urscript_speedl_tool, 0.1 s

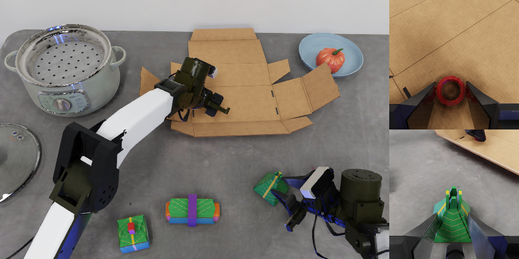R 201 650 299, -61 53 59, 70 -1 72, 37. L 49 675 571, 37 75 55, 83 0 -56, 35. Camera 689, 1 82 57, 100 -1 0

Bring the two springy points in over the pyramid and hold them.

speedl(in_tool([0.000, 0.000, 0.000, -0.03, 0.02, 0.01]), a=5) # right
rq_move(165) # right
speedl(in_tool([0.013, 0.004, -0.019, 0.03, -0.01, -0.06]), a=5) # left
rq_move(255) # left
